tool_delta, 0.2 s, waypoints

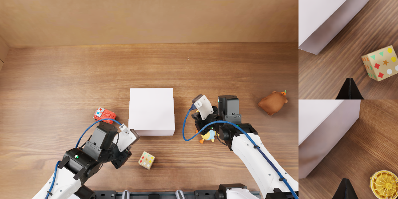R 167 746 274, -44 76 49, 78 5 62, 0. L -91 738 148, 46 84 30, 66 -9 -75, 0. Camera 850, -2 91 42, 100 2 0

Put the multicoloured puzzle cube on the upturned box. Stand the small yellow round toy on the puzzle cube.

R479537506484478520579 L498531514516476475580
